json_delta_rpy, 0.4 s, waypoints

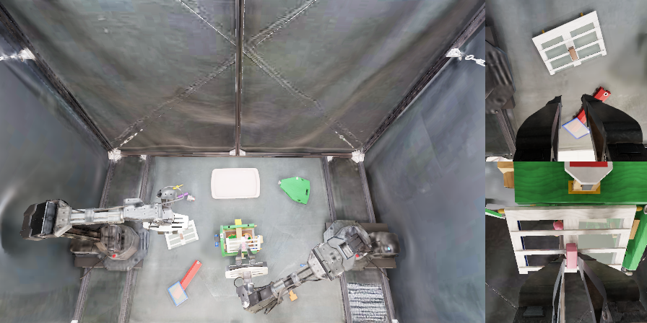R -29 -24 132, 90 8 -43, -9 100 0, 10. L 25 246 166, 0 0 -100, 0 -100 0, 21. Camera -208 8 1243, 44 -2 -90, 0 -100 3

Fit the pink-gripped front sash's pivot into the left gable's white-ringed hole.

{"right": {"position": {"x": -3.3, "y": 5.3, "z": -0.4}, "rotation": {"roll": 0.5, "pitch": 0.0, "yaw": -0.5}, "grip": 0.00}, "left": {"position": {"x": 0.3, "y": 0.1, "z": 0.1}, "rotation": {"roll": 0.0, "pitch": 0.0, "yaw": -0.1}, "grip": 0.35}}
